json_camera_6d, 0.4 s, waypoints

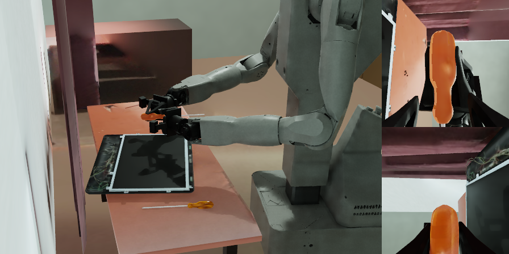R -166 -43 1910, -51 42 -76, -1 87 49, 29. L -115 -40 1901, -59 -26 77, -1 -95 -32, 52. Base. Camera 877, 0 -92 -39
{"right": {"position": [-0.166, -0.043, 1.910], "rotation": [-0.862, -0.254, 0.439, -0.010, 0.874, 0.487], "gripper": 0.029}, "left": {"position": [-0.115, -0.040, 1.901], "rotation": [-0.807, 0.198, -0.556, -0.009, -0.946, -0.324], "gripper": 0.052}, "base": [0.000, 0.000, 0.000]}

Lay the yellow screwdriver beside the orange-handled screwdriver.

{"right": {"position": [-0.166, -0.043, 1.910], "rotation": [-0.862, -0.255, 0.438, -0.010, 0.873, 0.488], "gripper": 0.000}, "left": {"position": [-0.115, -0.040, 1.902], "rotation": [-0.807, 0.198, -0.556, -0.010, -0.947, -0.322], "gripper": 0.051}, "base": [0.000, 0.000, 0.000]}
